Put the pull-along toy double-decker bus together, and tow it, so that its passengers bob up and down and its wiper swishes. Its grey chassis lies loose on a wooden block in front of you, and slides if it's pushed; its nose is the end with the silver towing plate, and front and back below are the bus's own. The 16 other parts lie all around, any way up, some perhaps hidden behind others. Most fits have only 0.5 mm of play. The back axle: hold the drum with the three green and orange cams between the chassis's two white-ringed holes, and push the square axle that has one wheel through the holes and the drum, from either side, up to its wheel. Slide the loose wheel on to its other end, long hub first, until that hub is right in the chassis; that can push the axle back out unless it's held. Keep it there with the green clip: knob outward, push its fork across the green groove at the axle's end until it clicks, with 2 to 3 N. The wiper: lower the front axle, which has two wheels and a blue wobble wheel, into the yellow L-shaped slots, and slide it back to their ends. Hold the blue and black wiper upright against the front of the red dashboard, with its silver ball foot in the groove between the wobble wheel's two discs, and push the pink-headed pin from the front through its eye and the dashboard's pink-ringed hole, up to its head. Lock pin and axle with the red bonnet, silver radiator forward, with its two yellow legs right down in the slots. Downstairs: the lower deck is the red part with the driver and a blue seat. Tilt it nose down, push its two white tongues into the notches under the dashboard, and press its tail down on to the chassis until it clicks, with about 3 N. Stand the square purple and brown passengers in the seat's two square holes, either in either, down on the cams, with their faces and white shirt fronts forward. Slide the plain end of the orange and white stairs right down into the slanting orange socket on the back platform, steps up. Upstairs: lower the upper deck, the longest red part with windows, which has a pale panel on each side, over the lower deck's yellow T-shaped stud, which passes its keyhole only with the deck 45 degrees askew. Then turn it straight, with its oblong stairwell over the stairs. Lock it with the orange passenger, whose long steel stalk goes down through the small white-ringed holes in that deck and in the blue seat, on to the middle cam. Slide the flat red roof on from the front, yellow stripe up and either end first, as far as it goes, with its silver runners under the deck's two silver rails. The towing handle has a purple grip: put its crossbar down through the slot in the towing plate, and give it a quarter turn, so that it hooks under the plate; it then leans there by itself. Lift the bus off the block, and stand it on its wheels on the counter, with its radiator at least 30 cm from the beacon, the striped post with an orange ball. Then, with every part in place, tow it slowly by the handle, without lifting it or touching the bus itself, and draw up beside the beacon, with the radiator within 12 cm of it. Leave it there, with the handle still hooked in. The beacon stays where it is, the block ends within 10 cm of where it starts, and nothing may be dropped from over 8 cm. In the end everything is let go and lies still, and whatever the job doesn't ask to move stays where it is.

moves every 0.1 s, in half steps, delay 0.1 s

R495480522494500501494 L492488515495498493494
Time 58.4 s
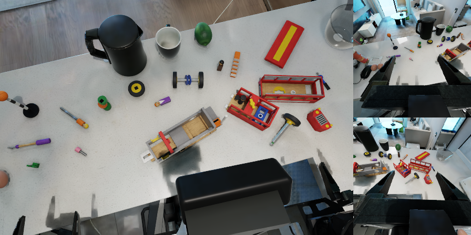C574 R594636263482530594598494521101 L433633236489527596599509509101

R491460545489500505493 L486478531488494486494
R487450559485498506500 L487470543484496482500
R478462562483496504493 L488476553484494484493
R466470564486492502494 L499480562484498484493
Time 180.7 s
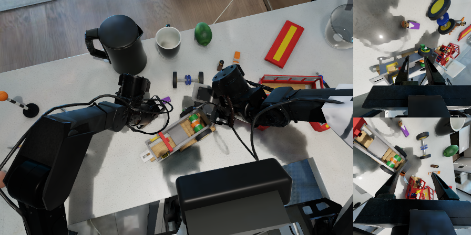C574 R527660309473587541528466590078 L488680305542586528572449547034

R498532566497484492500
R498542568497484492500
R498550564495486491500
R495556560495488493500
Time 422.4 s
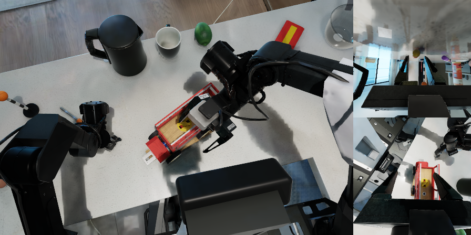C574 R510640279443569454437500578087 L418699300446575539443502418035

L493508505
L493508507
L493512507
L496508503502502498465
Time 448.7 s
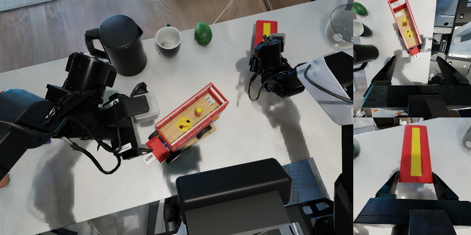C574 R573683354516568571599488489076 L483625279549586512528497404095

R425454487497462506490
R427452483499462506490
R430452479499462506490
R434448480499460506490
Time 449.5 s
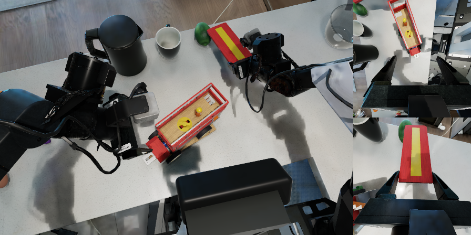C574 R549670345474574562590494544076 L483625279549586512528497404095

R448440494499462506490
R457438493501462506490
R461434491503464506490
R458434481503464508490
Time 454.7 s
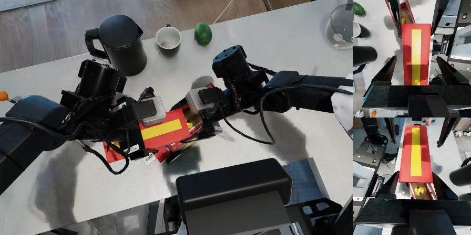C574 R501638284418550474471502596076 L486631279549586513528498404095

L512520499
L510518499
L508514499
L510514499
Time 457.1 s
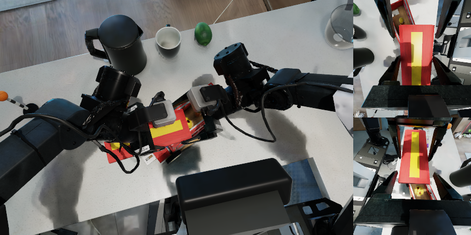C574 R502636285417549472470503595087 L490637279549587511528497404076

R546460520502504498466 L498496502
R548454516500502498466
R548454518500502498479
R553456527496508500460
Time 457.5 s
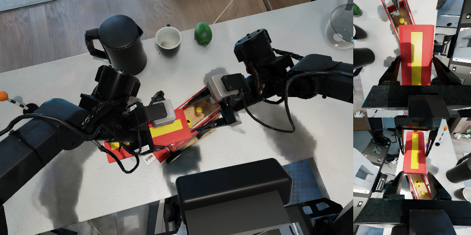C574 R511628287417549473470502595055 L490637279549586512528497404076

R561466531490514501460
R555480531492516501460
R551510532488520503479
R552538534479526504500
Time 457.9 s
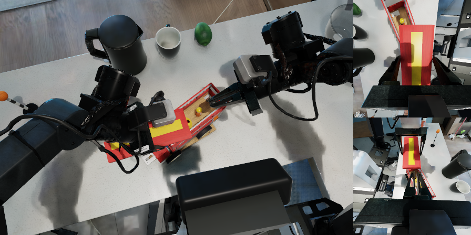C574 R520621292413544477477505597002 L490636279549586512528497404076

R545544530482522500500
R539552525484520500500 L482516486500486500490
R537558531481522504500 L463532473502474502490
R537558527482520502500 L458536467500478504490
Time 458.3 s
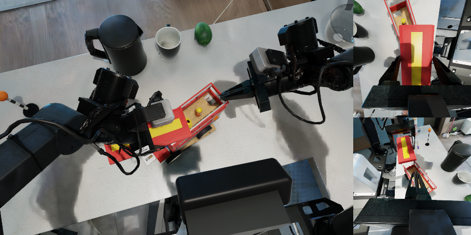C574 R527628298408537485491517598000 L487639278548586517536498407076

R539560527480522502500 L458538463500478502490
R541562531479524506500 L456542463502472502490
R537556525484520502500 L462536465500480502490
R535562524482520502500 L464536465500480502490
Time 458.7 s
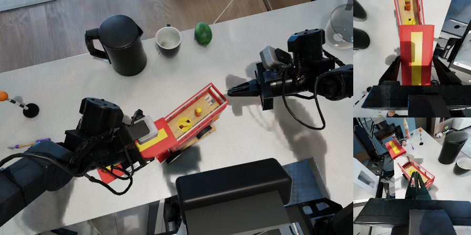C574 R533636303406532493502527596000 L481644272544586524549499413076

R535562528479524506500 L460538465500472502490
R533560524484522502500 L464534463500478502490
R522568521484518500500 L480520480500492502490
R511572524483518504500 L493508495
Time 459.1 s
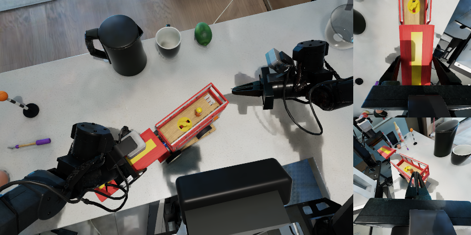C574 R537645308404528502513538592000 L475650266540586530561499421076

R511578524484518502500 L498504500
R511562511486512498500
R499546508492508499500
R489538509496506500500
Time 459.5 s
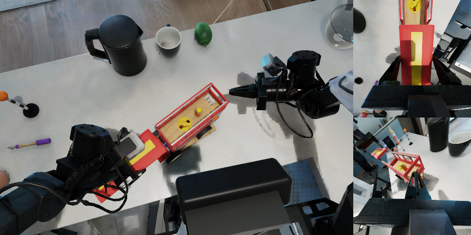C574 R538656312404525508519546587000 L474650266540586531561500421076

R485538504
R486538500494502497500
R490528501
R494524501496504500500
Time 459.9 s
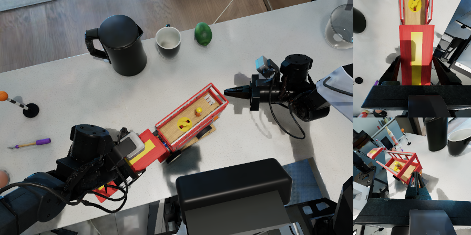C574 R535661313404525509520546586000 L474651266540586531561500421076

R494522503
R494524501
R494524501
R496522502
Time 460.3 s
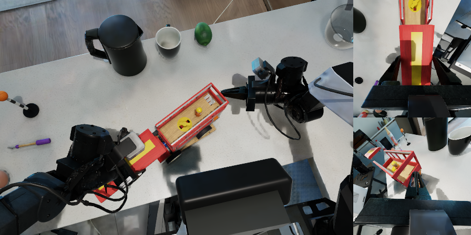C574 R533664313403524510521547586000 L474651266540587531561500421076

R498516502
R500510502
R502506502
R502506500
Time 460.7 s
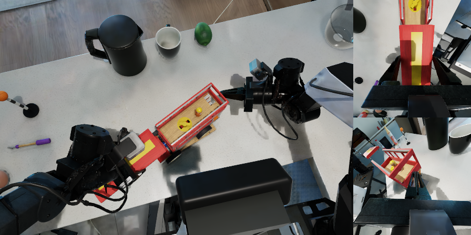C574 R532665314403524510520547586000 L474651266540587531561500421076

R502508500
R504508500
R502506500
R502504500
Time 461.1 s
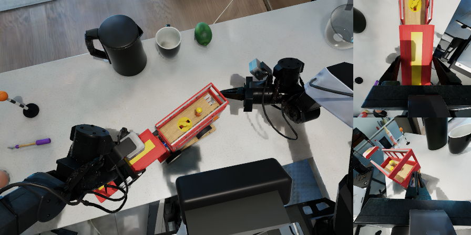C574 R532665314404525510521547586000 L474651266540587531561500421076

hold
hold
R500504496 L505500505
R499504494498502500500 L511502509
R497504492 L515502512
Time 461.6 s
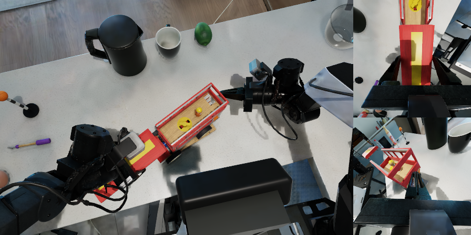C574 R533666314404525511522548585000 L474651266539587531562500421076

R497502492 L515498512500502498490
R495500493 L513500510
R495500493 L513500510
R493500493 L515502512
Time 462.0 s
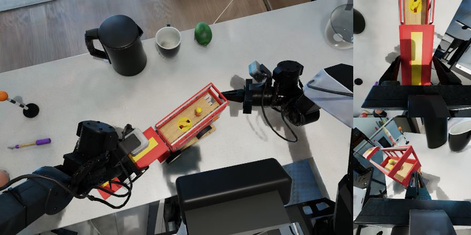C574 R532666313404525511523548585000 L476652268539587530561500421076

R495500493 L511500509
R497498496 L507498505
L504496502
L504496502
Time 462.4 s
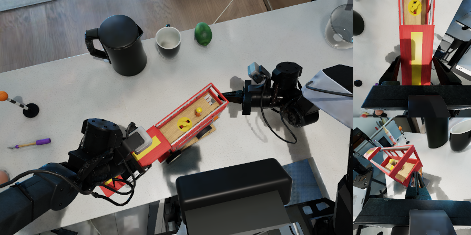C574 R532666312404525511523548585000 L478653269539587530561499421076

L504496502
L504496502
L502496502
hold
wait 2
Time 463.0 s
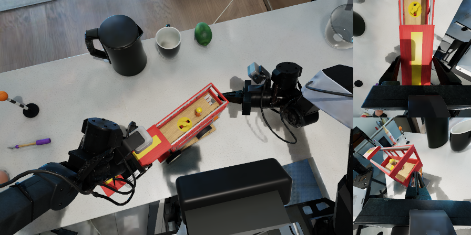C574 R532666312404525511523548585000 L478652269540587530561499421076

hold
L500498498500502500490
L498496500
L498496500
hold
L502502500
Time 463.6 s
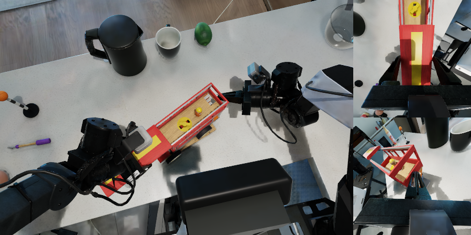C574 R532666312404525511523548585000 L478652269540587530561499421076

L504504502
L506504503
L507504505
L509502507
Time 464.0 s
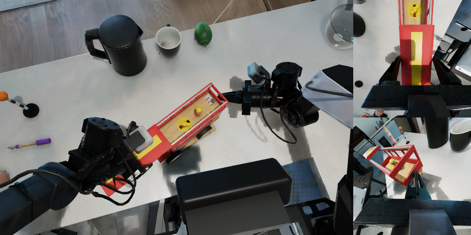C574 R531666312404525511523548585000 L478652270540587530561499420076

L511500511
L507500507
L509502507
L509502507
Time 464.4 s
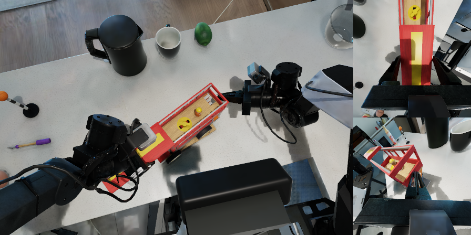C574 R531666312404525511523548585000 L480652271540587530561500420076

L513502510
L513502508
L507502505
L504502502
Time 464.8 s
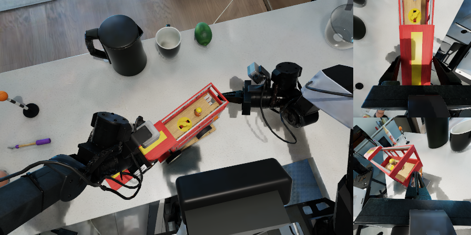C574 R531666312404525511523548585000 L482652272540587530561500421076

hold
hold
L511502507
L522502517
L530502522
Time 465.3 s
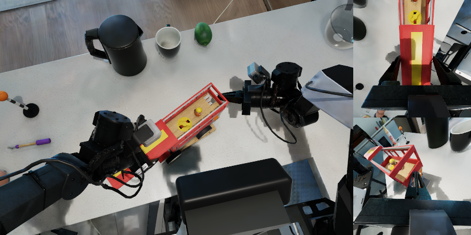C574 R531666312404525511523548585000 L483652274540587530561500421076

L532502522
L530502520
L530502520
L530502520
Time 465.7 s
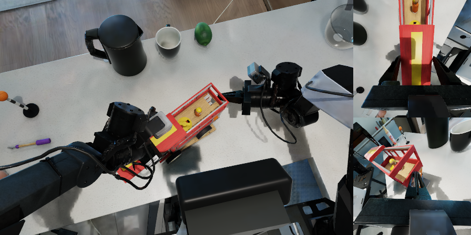C574 R531666312404525511523548585000 L488652278540586530561500421076

L532502522
L532502522
L532500522
L528500519
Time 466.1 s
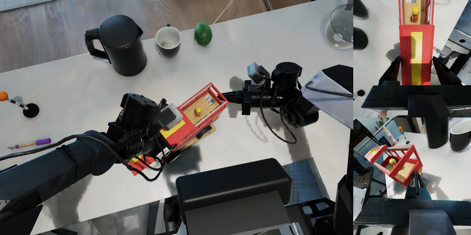C574 R531666312404525511523548585000 L494652282540587530561500421076

L524502515
L519502512
L511502505
L511502505
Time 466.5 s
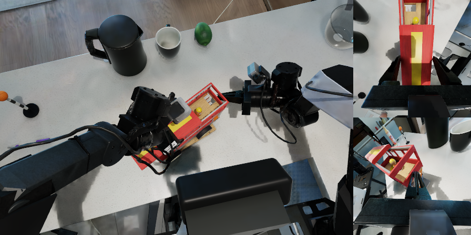C574 R531666312404525511523548585000 L498652285540587530561500420076

L511504505
L515502510
L513502508
L511500507
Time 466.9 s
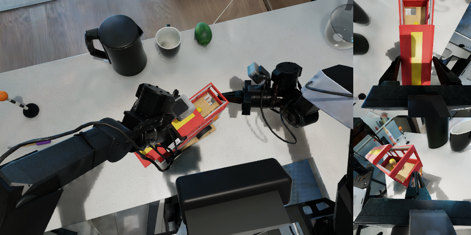C574 R531666312404525511523548585000 L500652287540587530561500421076

L508500503
L504502500
hold
hold
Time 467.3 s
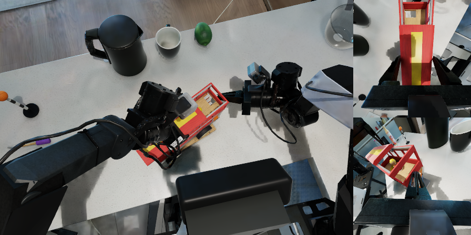C574 R531666312404525511523548585000 L501652288540587530561500420076

L511502507
L522502517
L532500522
L532500522
L532502522
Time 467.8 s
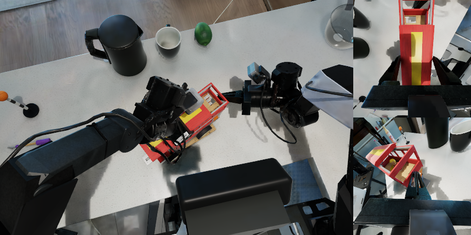C574 R531666312404525511523548585000 L506652291540587530561500420076

L530502520
L530502520
L532500520
L521500513
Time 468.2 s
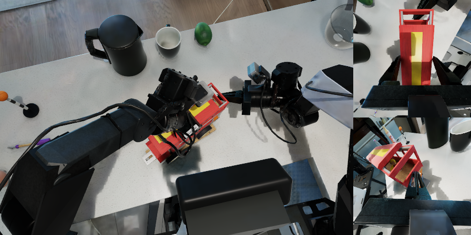C574 R531666312404525511523548585000 L511652295540587530561500421076

L517500510
L517504510
L519502512
L513502508
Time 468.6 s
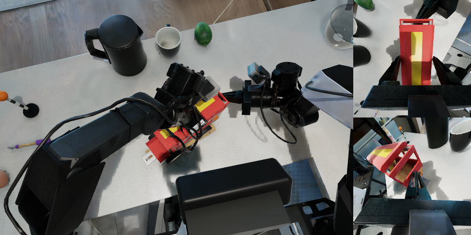C574 R531666312404525511523548585000 L514652298540587530561500421076

L509500505
L510502503
L509500505
L509500505
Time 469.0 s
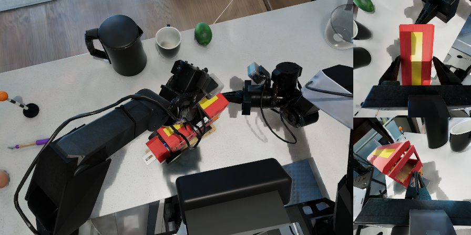C574 R531666312404525511523548585000 L516652299540587530561500421076

L511502505
L511502505
L508500503
L506502503
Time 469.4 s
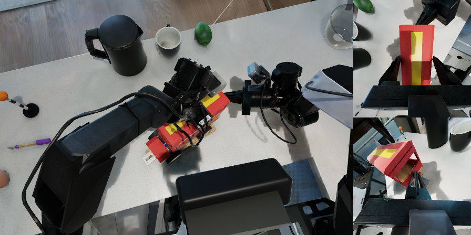C574 R532666312404525511523548585000 L517652300539587530561500421076

L506502501
L506502501
L506502501
L506502501
L506502501
L504502500
L504502500
L504500500
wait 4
R520496519 L502502504500498500514
R542492537502502500500 L499502506500498498512
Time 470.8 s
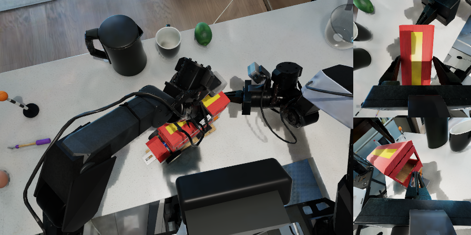C574 R532666312404525511522549585000 L517652300539587530561500421076

R536494535 L497504506500498500510
R521496525504506498500 L484502498
R507498509 L472476485497500506500
R505500509 L461450471
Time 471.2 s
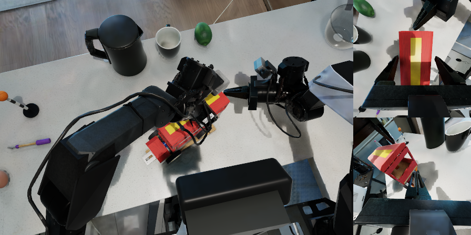C574 R536666315404525511522549584000 L519652301541586531561499421086

R505500509 L465446476
R507500509 L457452471496490503479
R505500507 L446462459491482509479
R505500505 L449466458491484509488
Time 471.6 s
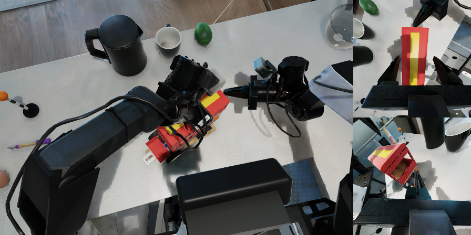C574 R536666315404525511522549585000 L514644297539586532564499424073

L442466459495476509468
L429478455495466511469
L423494456497466512482
L421502468501466512500
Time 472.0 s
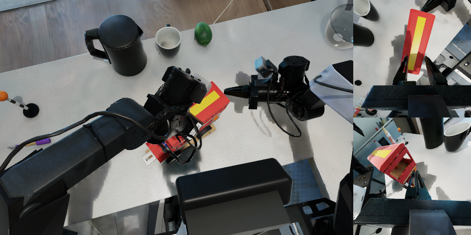C574 R536666316404525511523548585000 L505639290529589536578499438038

L418516478503462512500
L416522482503462512500
L415526484503462512500
L415526486505462513500
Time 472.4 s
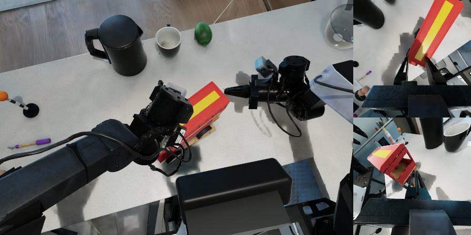C574 R537666316404525511523548585000 L493641287514588545592505460037

L415528486505462513500
L415530486505462513500
L417530486505462513500
L417530486505462513500
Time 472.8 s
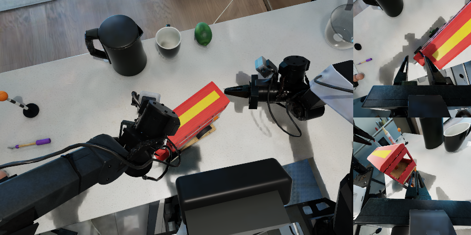C574 R537666316404525512523548585000 L480646286497586551599511487037

L417528486505462513500
L417528486505462513500
L417528486505462513500
L417530484502462514500
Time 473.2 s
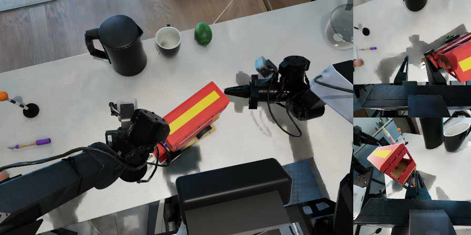C574 R537666316404525512523548585000 L468652285479582553598516514037

L419530484502462514500
L419530484503462512500
L420530482503462512500
L418528482505462513500
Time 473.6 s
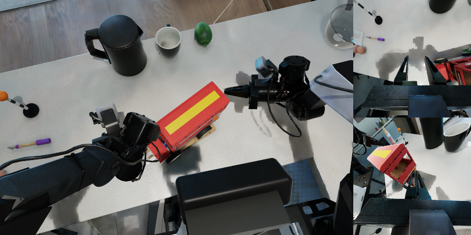C574 R537666316404525512523548585000 L455657284462578549590519540037

L420528482502462514500
L420528482502462514500
L420528482503462512500
L420526482503460512500
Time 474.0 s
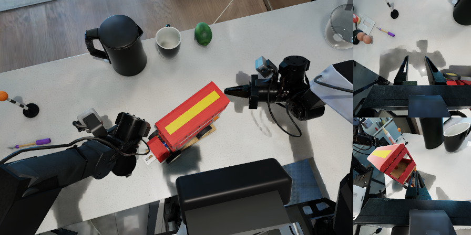C574 R537666316404525512523548585000 L442663283446573542575520563037

L419524484503460512500
L421524484503462512500
L421522484503460512500
L423522485503460512500
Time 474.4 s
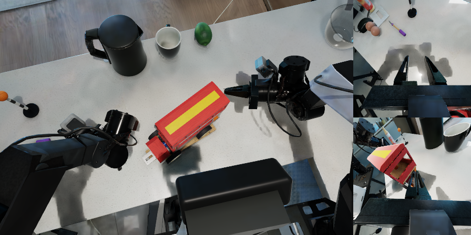C574 R537666316404525512523548585000 L429668282433568529554519582037

L423522485503462512500
L424520483503462510500
L424522483503460510500
L423524487503460512500
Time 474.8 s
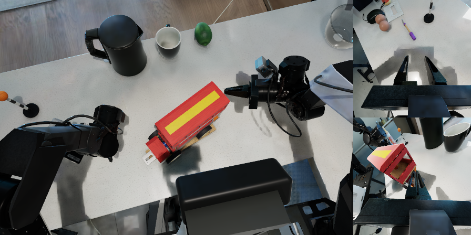C574 R537666316404525512523548585000 L417674280424564514530515594037

L425530491502462514500
L426534495505462513500
L433542502505464513500
L439542507502470514500
